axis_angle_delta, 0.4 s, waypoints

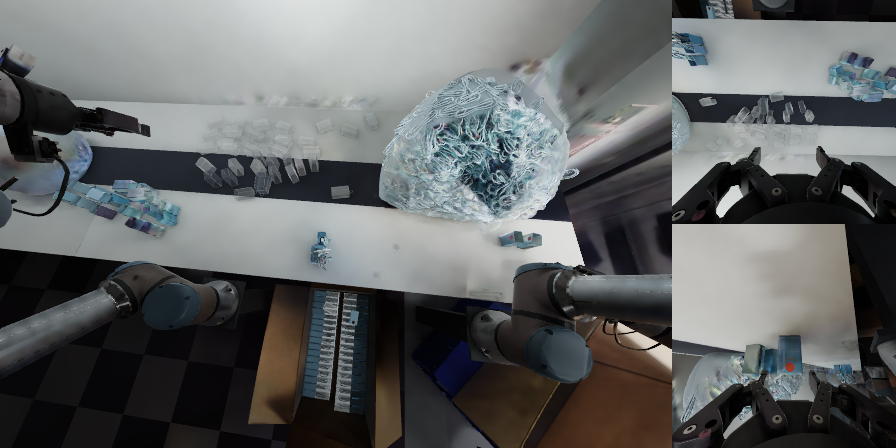R 207 -629 734, 57 73 -37, -79 62 0, 67. L 379 534 1087, 48 -1 -88, -1 100 -2, 88. Camera 82 12 1432, 31 8 -95, 10 -99 -5

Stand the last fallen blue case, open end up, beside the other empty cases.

right position: 3.0 5.1 4.4; rotation: -0.33 0.40 0.86 24.9
